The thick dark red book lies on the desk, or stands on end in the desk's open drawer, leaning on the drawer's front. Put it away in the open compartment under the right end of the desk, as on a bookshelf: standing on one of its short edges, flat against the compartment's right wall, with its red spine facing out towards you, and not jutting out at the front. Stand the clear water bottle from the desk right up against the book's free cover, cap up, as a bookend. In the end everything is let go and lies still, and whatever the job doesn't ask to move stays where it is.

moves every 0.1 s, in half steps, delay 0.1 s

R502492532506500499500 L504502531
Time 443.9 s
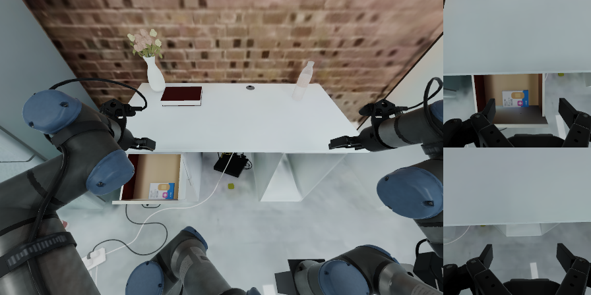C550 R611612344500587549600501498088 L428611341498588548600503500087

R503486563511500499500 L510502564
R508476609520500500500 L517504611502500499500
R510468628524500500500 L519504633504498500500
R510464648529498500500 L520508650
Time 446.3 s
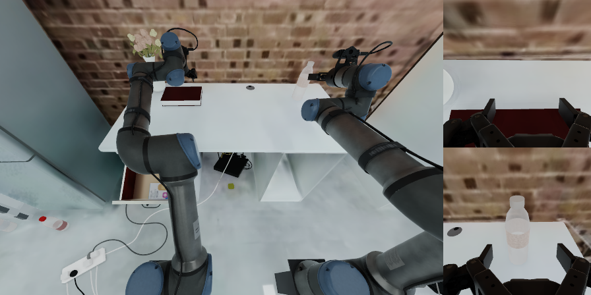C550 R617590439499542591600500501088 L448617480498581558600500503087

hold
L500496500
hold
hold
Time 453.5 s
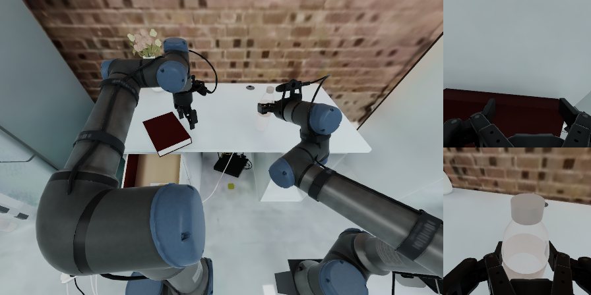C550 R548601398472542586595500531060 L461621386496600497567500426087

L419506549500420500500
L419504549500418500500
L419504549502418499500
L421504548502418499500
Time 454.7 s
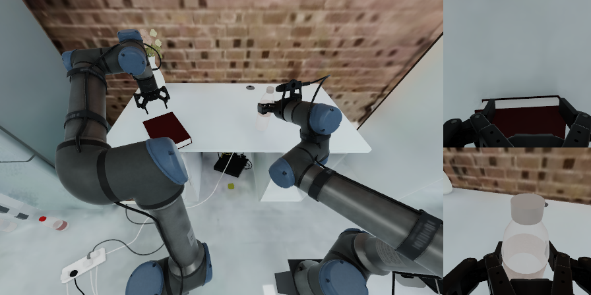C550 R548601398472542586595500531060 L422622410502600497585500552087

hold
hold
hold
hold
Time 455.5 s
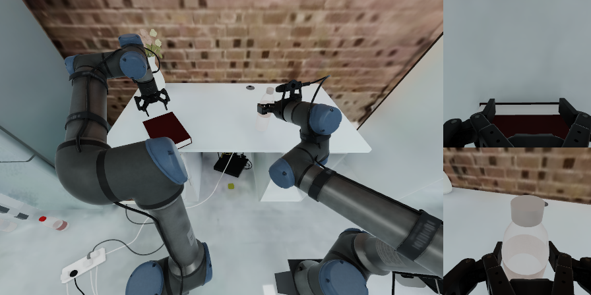C550 R548601398472542586595500531067 L422626409502600497584500555087

R510502471 L511528486
R516502446 L515520484500502500500
R519502423 L523506478500506500500
R517504419 L527502474500508500500
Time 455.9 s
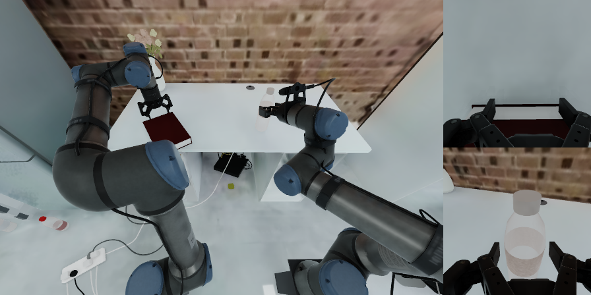C550 R550601392472542586595499531070 L424631407502600497584500554087

R482516420498500505500 L531500468500508500500
R448526427496498506500 L531500468500508500500
R403540435495498509500 L533500467500510500500
R389544438497498508500 L533498467500510500500
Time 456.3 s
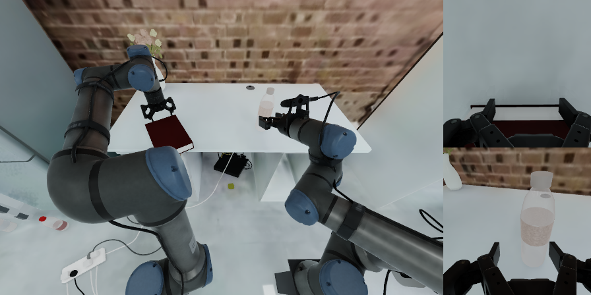C550 R546604378470542586595502531070 L429632402502600497587500550087

R374550440496500511500 L533498467500510500500
R375548442496500511500 L533498467500510500500
R373548443495500513500 L521498479500506500500
R375550442494498516500 L510500489
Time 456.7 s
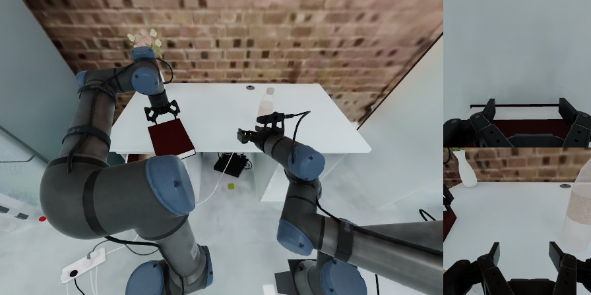C550 R524612367467542585594509532070 L435631396502600497590500545087

R378548443488496530500 L496474506
R380548444484496541500 L493450512
R405538454478496551500 L499406516503502501500
R427530462477496553500 L509388509507506501500
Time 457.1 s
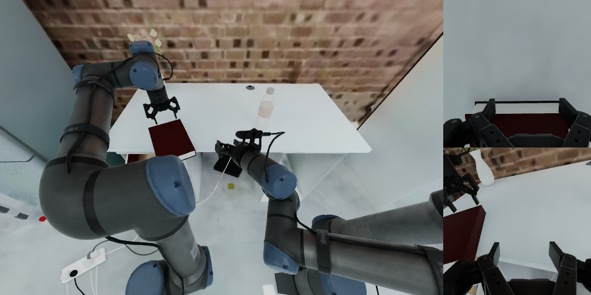C550 R502620357457540581590530532070 L435625396501600498590500544087

R452518474476494556500 L537376504525516506500
R456518477476496556500 L561384502540526510500
R459516479476496556500 L580388500553532513500
R458518478476496556500 L580390500553532513500
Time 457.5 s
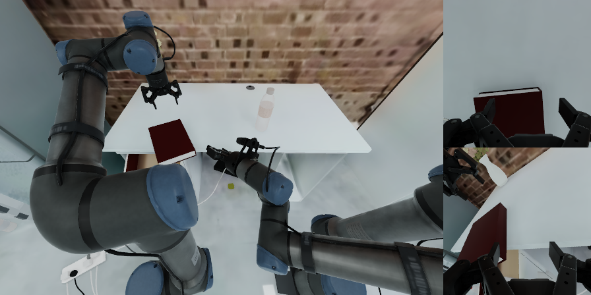C550 R493623352442534574572564528070 L442604398498599515594497534087

R458518478476496556500 L581392499553532513500
R458518478476496556500 L581392499553532513500
R459516479476496556500 L583392498554532512500
R458516478476494556500 L581392497554532512500
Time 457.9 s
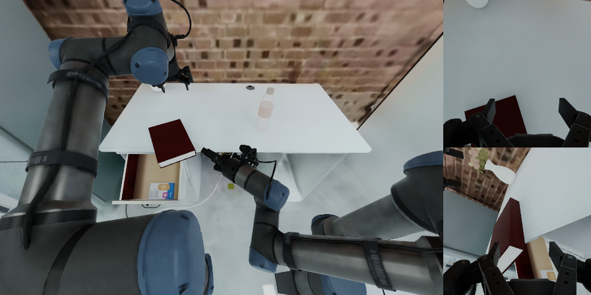C550 R485625348430521568544588517070 L457584398497588547599497513087

R458516478477494555500 L581394497553530513500
R460518477477494553500 L577398499551530514500
R467516482482496542500 L564418499540524510500
R474510488485496534500 L550434498532520507500
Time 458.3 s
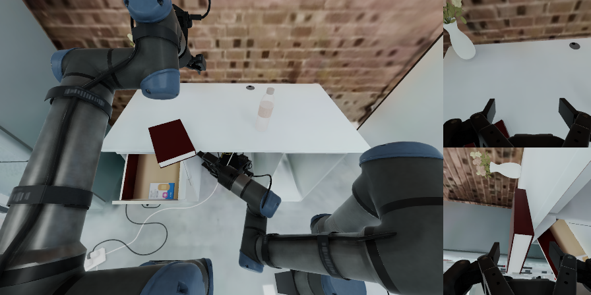C550 R478627344423505564511599505070 L471565397502568573600503494087

R484504494493498517500 L526466499515510504500
R492504497494500507500 L511486499506504504500
L500502500
hold
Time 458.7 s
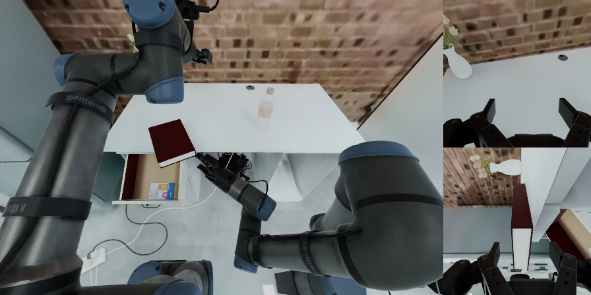C550 R476628343422500563500600500070 L476559397505560580599507488087

hold
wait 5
R482498513
R464496526
R451496537
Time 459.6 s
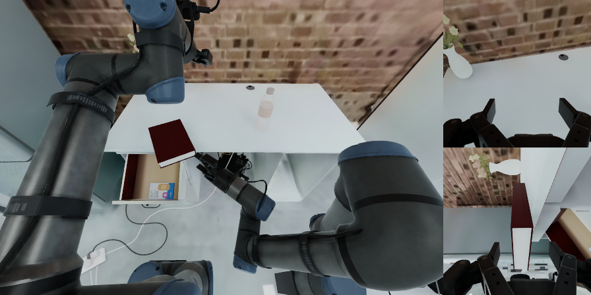C550 R474628344422500563500600500070 L476559397505560580599507488087

R453498536
R458500533
R463502533
R466502532
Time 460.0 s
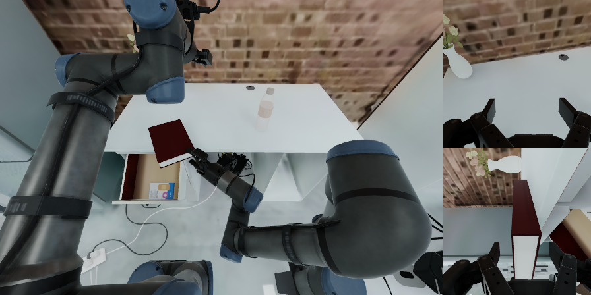C550 R465628350422500563500600500070 L476559397505560580599507488087

R466502532
R479500521
R492502511
hold
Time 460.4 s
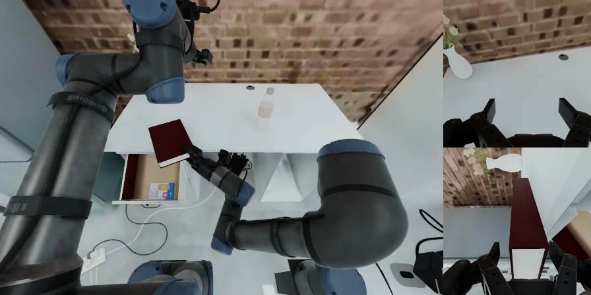C550 R460628354422500563500600500070 L476559397505560580599507488087

hold
R502502504501500502460
R502502504500500500460
R501500502500500500460
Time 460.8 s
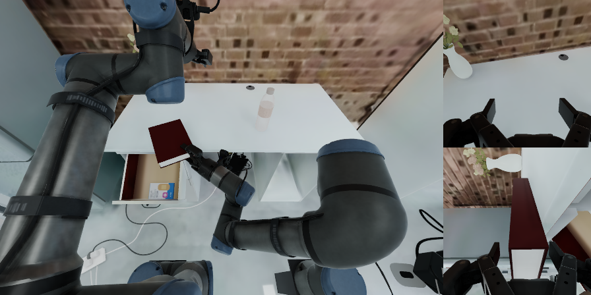C550 R460628354422500563500600500063 L476559397505560580599507488087

R500498500502500499460
R502498499501500502460
R502498499501500502462
R505476497500500500462
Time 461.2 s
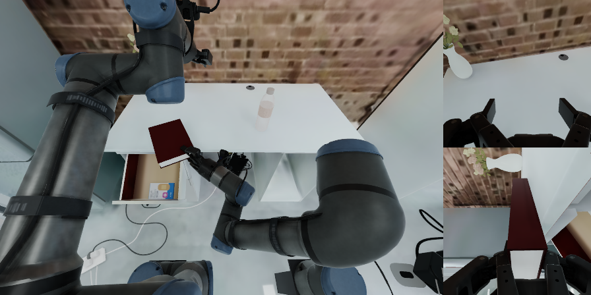C550 R460628354422500563500600500039 L476559397505560580599507488087

R510454493500500500462
R525426488500498500490
R537416485497496499490
R559394479497494499490
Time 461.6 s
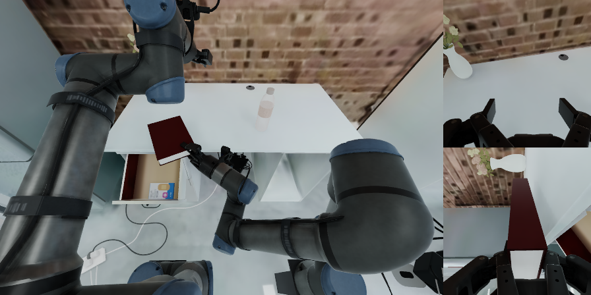C550 R462620353422501562501600499039 L476559397505560580599507488087

R571378477496494497490
R580368473496494497490
R580368473494492496490
R585378464485498496490
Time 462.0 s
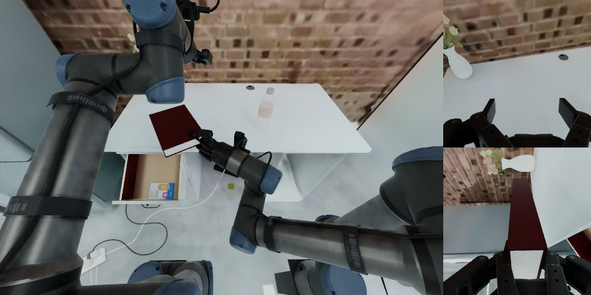C550 R474600349419505559504600497039 L476559397505560580599507488087

R591384459473506495490
R579430452459518493490
R562472453451526490490
R544512453446530488490
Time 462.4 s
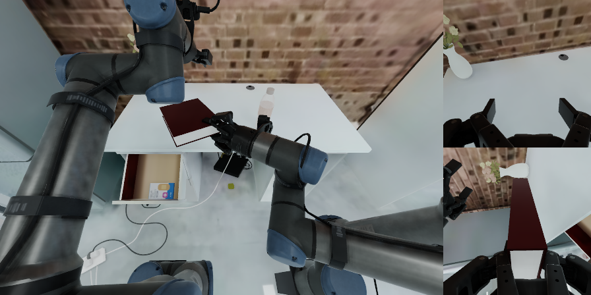C550 R489584341423520560508597478039 L476559397505560580599507488087

R543514455447532490490
R540522454447532490490
R540522454447532490490
R540522454446532488490
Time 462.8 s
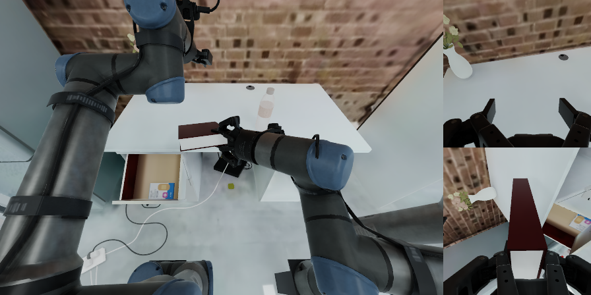C550 R496588333438547563507583445039 L476559397505560580599507488087

R538522455445532491490
R541524461452528492490
R544528468457524494490
R539526479471518494490
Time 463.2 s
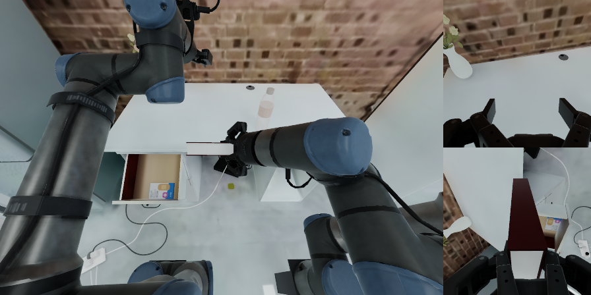C550 R503593325453570554499560420039 L476559397505560580599507488087

R529516486479514497490
R514506493490508498490
R506498499
R501496502
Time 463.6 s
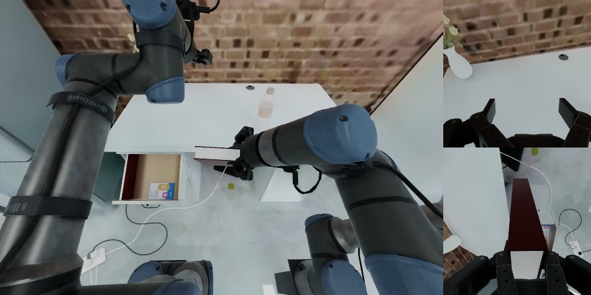C550 R508597322459578548494550413039 L476559397505560580599507488087

R501496502
R501496502
R501496502
R501496502
R500496500
R500496500
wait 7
R521518501496504500490 L527514492503508496500
R542536500490506498490 L553528481505516496500
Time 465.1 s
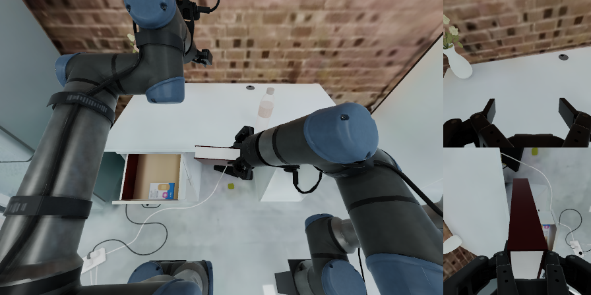C550 R508596322459578548494550413039 L476559397505560580599507488087

R576564502485512496490 L593546467507528492500
R590576504485512496490 L612554460510532493500
R602586509489512496490 L627564455511536490500
R600586515495510498490 L629566454511536490500
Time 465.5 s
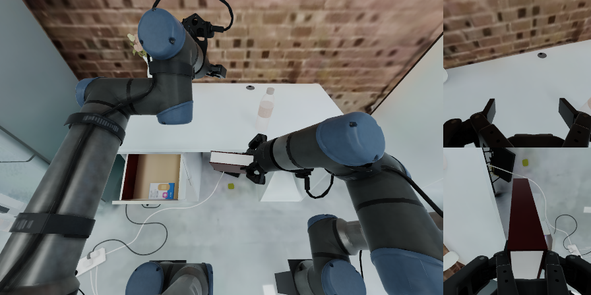C550 R521607323463582544489543410039 L492568392521556580596504472087

R594584517499508498490 L629566454511536490500
R594582520500506500490 L631564453511538490500
R600588519499506498490 L626562453511536490500
R610594521499506498490 L623562455511536490500
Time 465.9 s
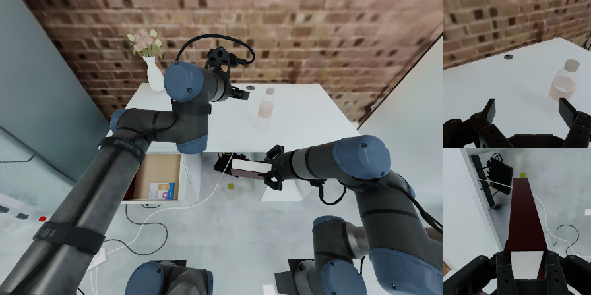C550 R538621326466583545485542410039 L516580383542549576587501451087

R615600523499508498490 L600554464510528493500
R616600525500508500490 L579542471508524494500
R615600523500508500490 L541520485503512496500
R616600520500506500490 L517508494
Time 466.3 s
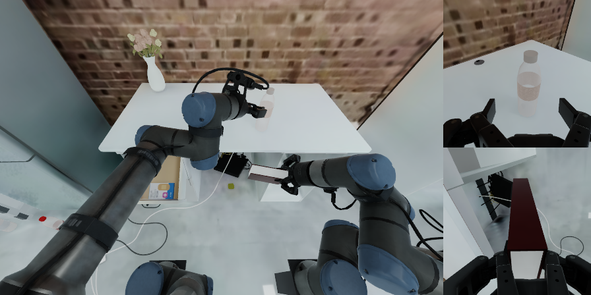C550 R559639330468583546480542411039 L533589377557543570577500437087

R616600520499506498490
R617600522497508499490
R614602521497510499490
R614604521498512501490
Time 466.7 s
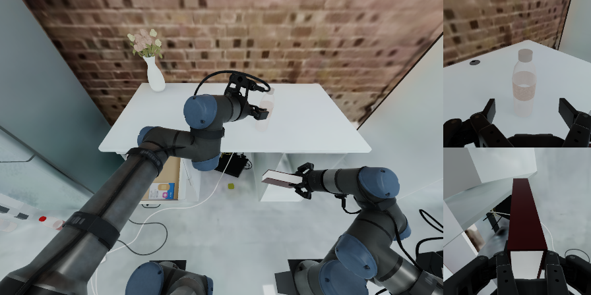C550 R579656334471583547476542412039 L534590377558543569577500436087

R612606516496516502490
R609608515493520503490
R607612511490530507490
R604614510488536508490
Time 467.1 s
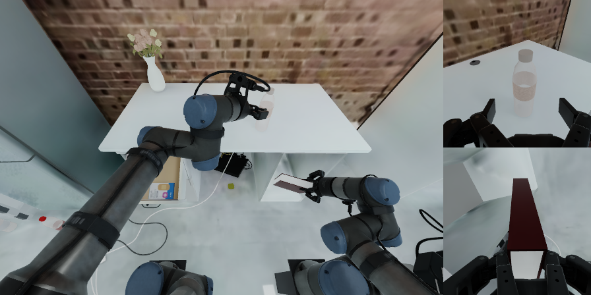C550 R600674338475584548466539414039 L534589377558543569577500436087

R599616504485546511490
R593618500484552512490
R579612494483558515490
R570604493481560516490
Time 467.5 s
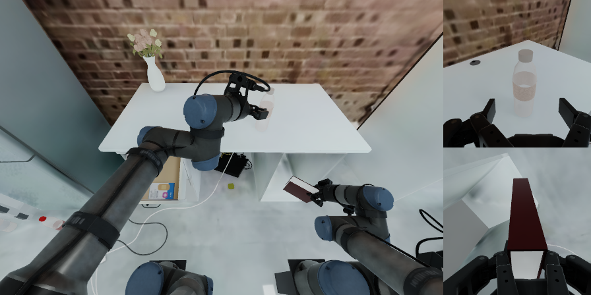C550 R617695339483586548440529425039 L534589377558543569577500436087

R563598492482560518490
R565600491482560518490
R563600492481560516490
R564600494481560516490
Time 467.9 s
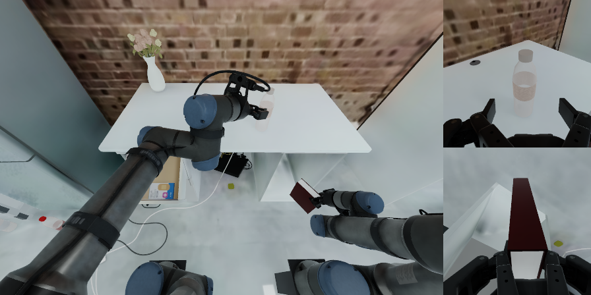C550 R629713338491590543414515451039 L534589377558543569577500436087

R563606516484560517490
R565614535488558517490
R555612569494546512490
R545604589500534509490
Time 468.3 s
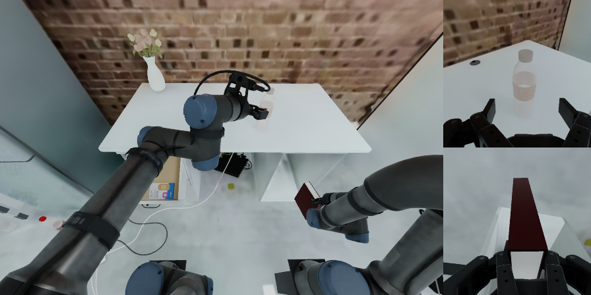C550 R641732343497593537401503484039 L534589377558543569577500436087

R530588610506520504490
R525582612508514503490
R515564592507508501490
R511552574508506503490
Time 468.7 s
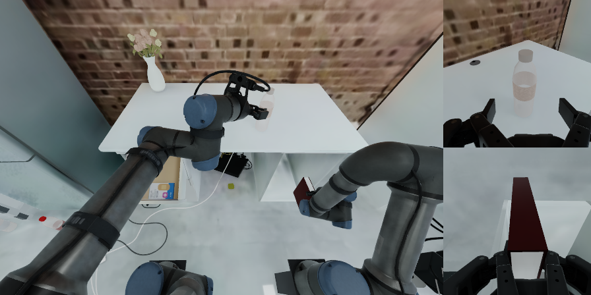C550 R647747362500591540400501498039 L534589377558543569577500436087

R503530534
R502514513
R500504496
R500502496
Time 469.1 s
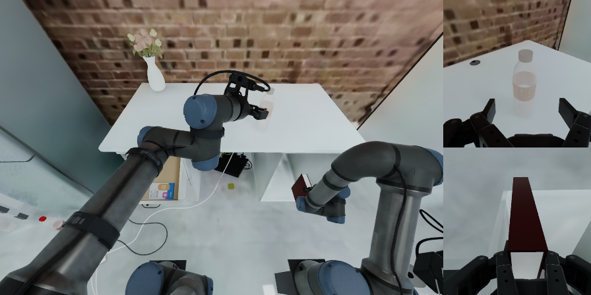C550 R648752369500590543400500500039 L534589377558543569577500436087

R498502496
R500502496
R500502496
R498502496
R498502496
R498502496
R498502496
R498502496
R498502496
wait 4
R512510501
R522520505504500500490
R528526507
R523522507
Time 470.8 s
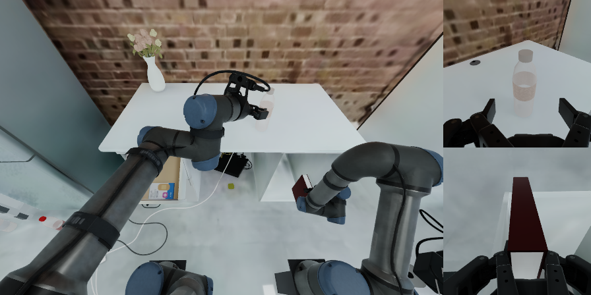C550 R650755369499590544400499500039 L534589377558543569577500436087

R516514506
R512510506502500499490
R508508503
R508508503
